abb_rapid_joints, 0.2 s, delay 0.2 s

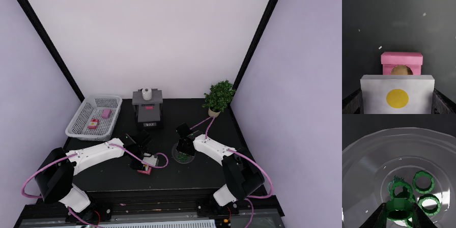R joints 28 89 53 -39 1 47, 280 -162 55, 26 10 -96, -31 -93 -18, 21. L joints -47 94 63 -49 10 57, 198 54 70, -2 -24 -97, -97 23 -4, 53. Camera -113 -54 847, 65 -4 -76, -4 -100 2
T_ROB_R: MoveAbsJ [27.9,88.6,53.3,-38.8,1.1,47.5], vmax, fine, tool0;
T_ROB_R: g_MoveTo 21.1;
T_ROB_L: MoveAbsJ [-46.5,93.9,62.9,-49.5,10.4,56.6], vmax, fine, tool0;
T_ROB_L: g_MoveTo 53.3;

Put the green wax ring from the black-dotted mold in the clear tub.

T_ROB_R: MoveAbsJ [28.1,89.5,53.0,-39.4,1.5,48.1], vmax, fine, tool0;
T_ROB_R: g_MoveTo 15.6;
T_ROB_L: MoveAbsJ [-46.8,94.2,63.0,-49.5,9.3,56.2], vmax, fine, tool0;
T_ROB_L: g_MoveTo 46.8;
